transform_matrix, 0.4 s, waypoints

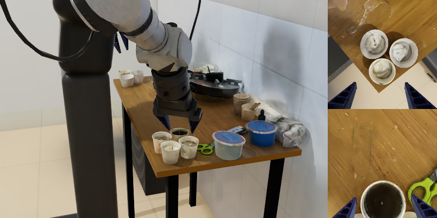R 186 -235 56, 28 40 -87, 82 -58 0, 68. L 138 401 147, 26 -22 -94, -64 -77 0, 62. Camera -120 -1130 512, 25 89 -39, 96 -28 0
right matrix: 0.500 0.818 0.284 0.186 0.711 -0.575 0.405 -0.235 0.494 -0.001 -0.869 0.056; gripper: 0.068
left matrix: 0.720 -0.641 0.264 0.138 -0.603 -0.767 -0.218 0.401 0.343 -0.003 -0.940 0.147; gripper: 0.062

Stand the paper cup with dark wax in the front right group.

right matrix: 0.499 0.819 0.284 0.157 0.713 -0.574 0.403 -0.275 0.493 0.001 -0.870 0.123
left matrix: 0.720 -0.642 0.265 0.138 -0.604 -0.767 -0.217 0.401 0.342 -0.003 -0.940 0.146; gripper: 0.061
